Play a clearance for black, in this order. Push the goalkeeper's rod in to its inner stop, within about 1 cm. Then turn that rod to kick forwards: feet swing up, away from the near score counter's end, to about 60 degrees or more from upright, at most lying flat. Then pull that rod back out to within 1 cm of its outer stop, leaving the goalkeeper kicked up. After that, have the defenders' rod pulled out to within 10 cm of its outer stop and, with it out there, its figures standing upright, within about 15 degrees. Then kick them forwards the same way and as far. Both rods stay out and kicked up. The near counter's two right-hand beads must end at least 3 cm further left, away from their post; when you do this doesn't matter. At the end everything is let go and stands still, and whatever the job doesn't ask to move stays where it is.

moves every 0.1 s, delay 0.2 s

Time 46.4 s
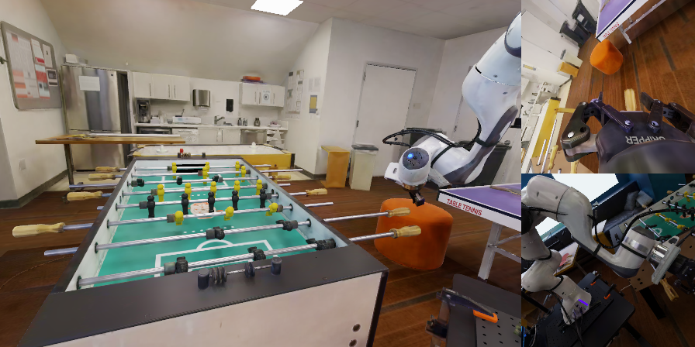C515 R660579495548554570525568431084e643459375

R498500494
R498500495
R498501496
R498501496
R498500497
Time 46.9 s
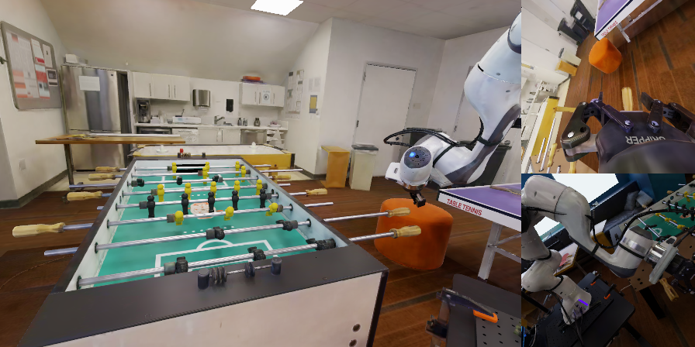C515 R660579493547555569525567430084e643458374

R498500497
R498500498
R498500498
R498501498
R498501498
R498501498
R499500498
R499500498
R499500498
R499500498
R499500498
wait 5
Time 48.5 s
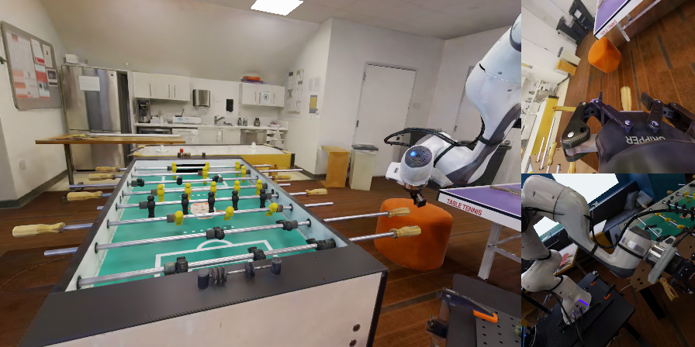C515 R659579492546556569525566430084e644457374

hold
hold
hold
hold
hold
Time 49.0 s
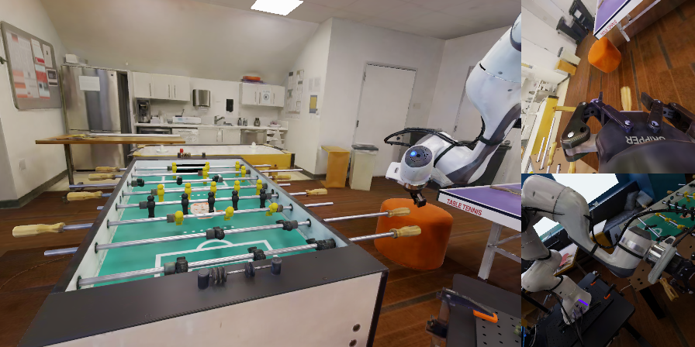C515 R659579492546556569525566430084e644457374

done
